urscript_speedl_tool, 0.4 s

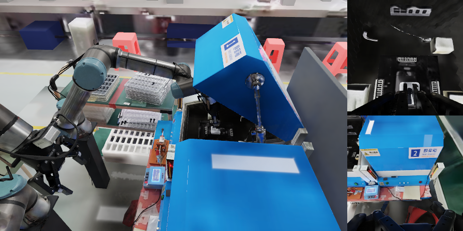R -265 517 319, 50 86 -4, -11 2 -99, 88. L 223 769 778, 31 95 -3, -10 0 -100, 13. Camera 944, 0 67 74, 100 1 0

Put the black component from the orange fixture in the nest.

speedl(in_tool([0.000, 0.000, 0.000, 0.00, 0.00, 0.00]), a=5) # right
rq_move(0) # right
speedl(in_tool([-0.003, 0.002, 0.005, 0.00, 0.00, 0.00]), a=5) # left
rq_move(255) # left
